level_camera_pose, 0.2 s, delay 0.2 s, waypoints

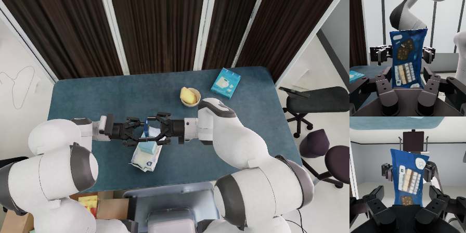R -103 890 405, -100 2 -1, 1 1 -100, 85. L -118 918 399, 100 -1 -3, -3 -2 -100, 60. Camera 1179, 1 89 46, 100 -1 0
R474722351400502499501501400085 L471729350600499497497498400060

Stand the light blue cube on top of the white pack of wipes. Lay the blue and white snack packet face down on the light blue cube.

R474723351400501500500500400085 L472730351600501500500500400061
